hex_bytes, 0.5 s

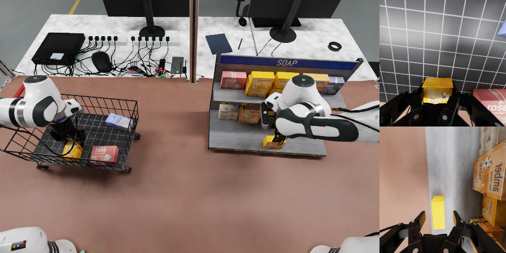R 395 868 511, 5 100 2, 8 -2 100, 68. L -513 865 451, 0 98 -19, 100 0 -1, 58. Camera 1011, 0 84 54, 100 0 0

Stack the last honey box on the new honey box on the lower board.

7FE8048008008008003C374E9624DA7DC892A7FCDD
